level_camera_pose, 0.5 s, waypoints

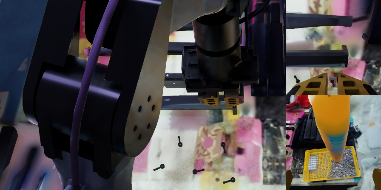R 254 402 271, 10 56 82, 99 1 -12, 93. L -2 665 447, -1 100 -2, 100 1 -10, 7. Camera 714, -15 81 57, 98 18 0
R564601318510556582599501488093 L499666362499600498600501490007

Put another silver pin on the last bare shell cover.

L500664362499600499599501490002
